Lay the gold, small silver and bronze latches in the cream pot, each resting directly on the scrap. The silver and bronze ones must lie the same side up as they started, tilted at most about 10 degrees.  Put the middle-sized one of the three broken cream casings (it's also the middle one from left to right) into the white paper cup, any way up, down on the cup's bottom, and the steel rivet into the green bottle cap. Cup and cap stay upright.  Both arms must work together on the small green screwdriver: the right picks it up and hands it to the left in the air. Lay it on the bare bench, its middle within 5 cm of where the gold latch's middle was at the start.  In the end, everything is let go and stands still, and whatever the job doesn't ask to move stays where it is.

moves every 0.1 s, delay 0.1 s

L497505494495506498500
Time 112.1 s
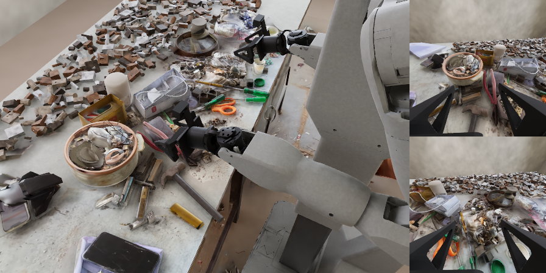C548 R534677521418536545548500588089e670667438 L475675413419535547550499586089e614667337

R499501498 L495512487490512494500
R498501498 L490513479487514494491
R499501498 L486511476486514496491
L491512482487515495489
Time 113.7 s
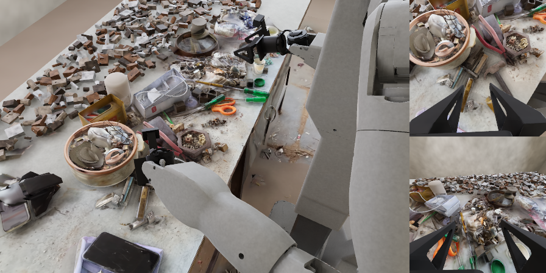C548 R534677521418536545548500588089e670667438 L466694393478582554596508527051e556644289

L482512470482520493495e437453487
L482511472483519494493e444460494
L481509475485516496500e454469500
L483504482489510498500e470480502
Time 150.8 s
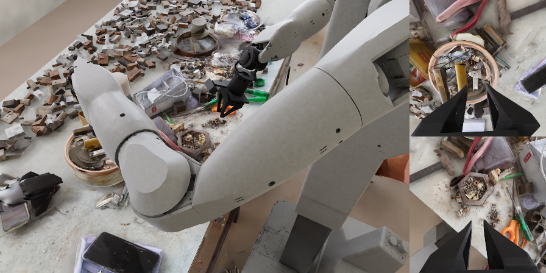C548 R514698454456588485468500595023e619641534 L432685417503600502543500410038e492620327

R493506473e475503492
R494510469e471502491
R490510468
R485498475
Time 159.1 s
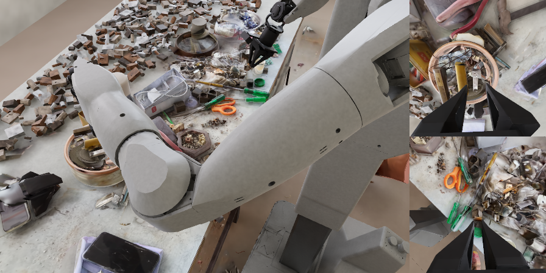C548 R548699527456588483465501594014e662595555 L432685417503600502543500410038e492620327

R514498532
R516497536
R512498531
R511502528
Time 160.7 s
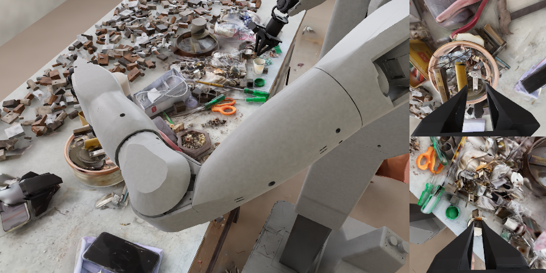C548 R555703547454587484465499594014e668592554 L432685417503600502543500410038e492620327

R506508497
hold
R499499502
R499499502
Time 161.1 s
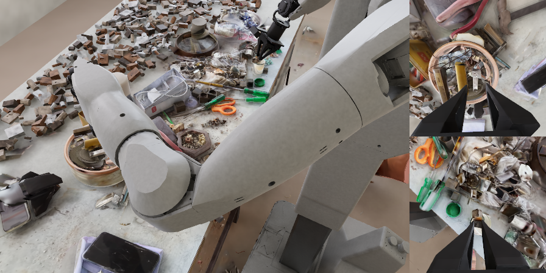C548 R557707546456588483465501594014e668593554 L432685417503600502543500410038e492620327

R499499502
hold
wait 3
R504505503
R508510506
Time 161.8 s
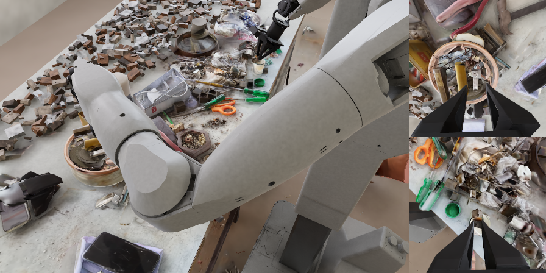C548 R557706547456588483465500594014e667593554 L432685417503600502543500410038e492620327

R506512506
R505514500
R501514496
R499513495
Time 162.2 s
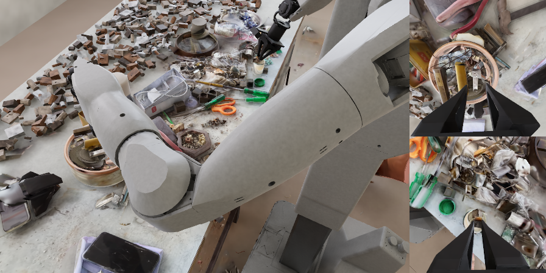C548 R558710549455588484465500594014e667594554 L432685417503600502543500410038e492620327

R500509496500499500514
R501505497500499500505
R501502498
hold
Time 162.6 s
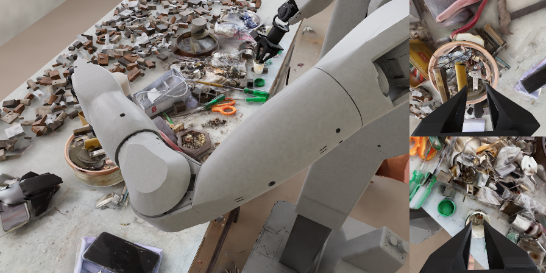C548 R558712548455588483464500593019e666595554 L432685417503600502543500410038e492620327

R501501499
R501501499
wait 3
R501491499
R501481500
R502466500
R504454507
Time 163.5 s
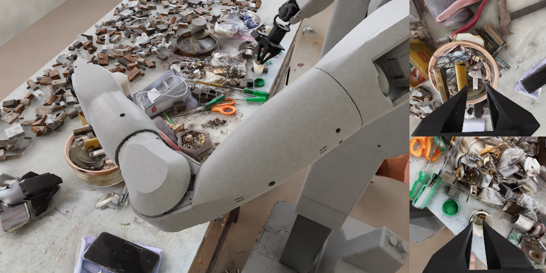C548 R559709546457588482463501593019e668593554 L432685417503600502543500410038e492620327

R502466508
R501484507
R501498502
R500501498
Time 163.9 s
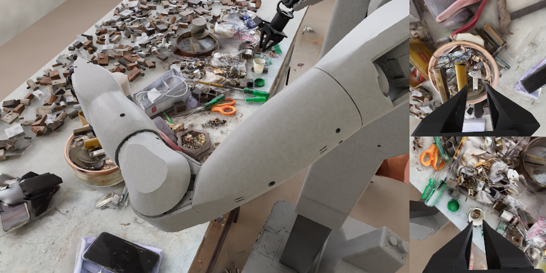C548 R560699549455588484464499593019e672587553 L432685417503600502543500410038e492620327

hold
hold
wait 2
R493501486502495499500
R487502473503489497500
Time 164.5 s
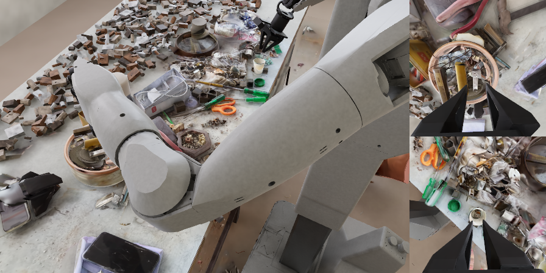C548 R560700549457589484463499593019e671589553 L432685417503600502543500410038e492620327

R483502467503488498500
R479501465503488499500
R482502467505487498500
R484502470504488498500
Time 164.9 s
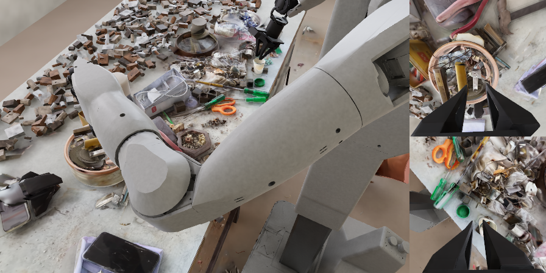C548 R555701536464592482447496585019e665593554 L432685417503600502543500410038e492620327

R482501467503488499500
R481502467504487498500
R483502470504488498500
R481501467504487499500
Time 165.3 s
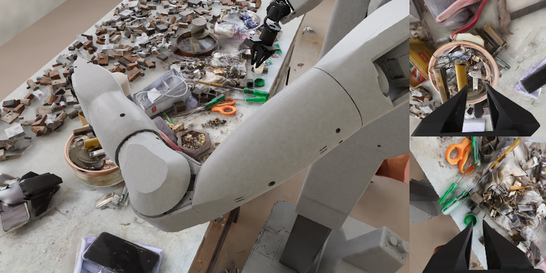C548 R549703524470594481434494575019e658599555 L432685417503600502543500410038e492620327

R481500467504487498500
R483501470504488498500e478519498
R480500468503488499500e475521497
R482503466504487499500
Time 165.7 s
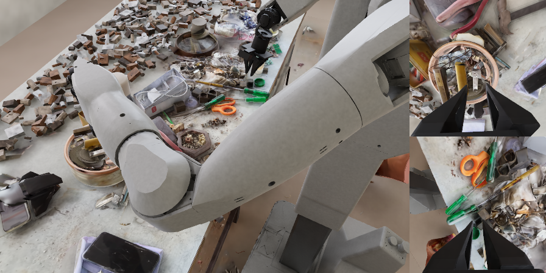C548 R543703514475595483423492564019e649605555 L432685417503600502543500410038e492620327

R490506466503488497500
R484502465503487498504
R477498468505487499500
R478498472505488499500
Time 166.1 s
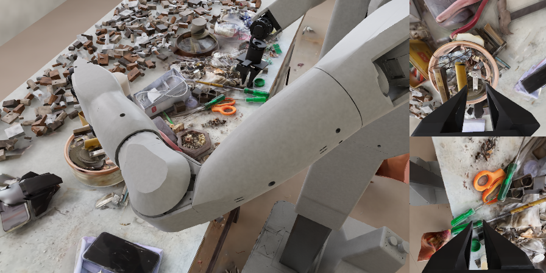C548 R540705501483597484413493549021e639611554 L432685417503600502543500410038e492620327

R480500468504488499500
R481502469504487498500e465517491
R481501472504488499500e469517490
R479501469504488499500
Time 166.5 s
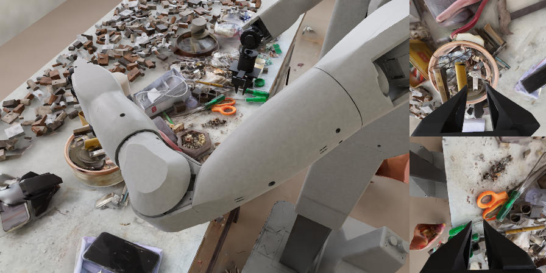C548 R533706490488599487406493533022e625616552 L432685417503600502543500410038e492620327

R484504465504487497500
R483502470504488498500
R476497471504488500500e466516484
R477499470505487499500e466518481
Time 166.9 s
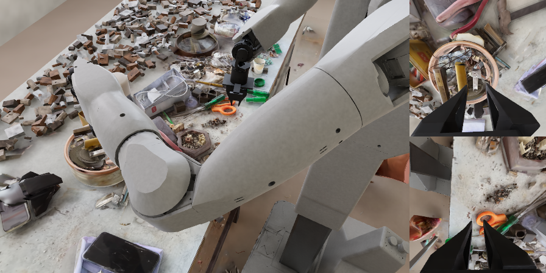C548 R526706476494600492401495514022e609621547 L432685417503600502543500410038e492620327

R485504472503489499500
R491507467502488497500
R485503468504487498500
R478500473505488499500e470517476
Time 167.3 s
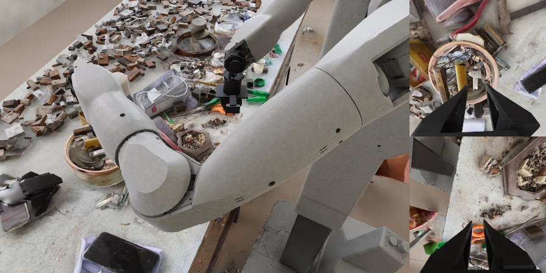C548 R524709466500600496400500501022e599626541 L432685417503600502543500410038e492620327

R481496481502493501500e488520481
R493508486500497500500
R507523492500497497500
R503523495501498498500e505519487
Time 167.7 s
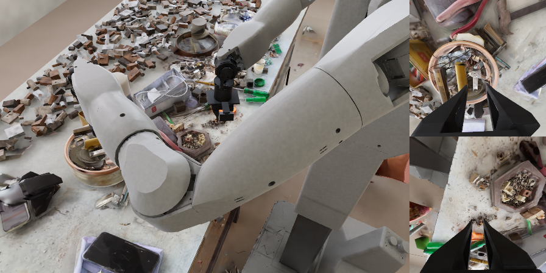C548 R517709460499600499400499492022e592630535 L432685417503600502543500410038e492620327

R497510496e507518489
R499509495
R505512497
R502511499
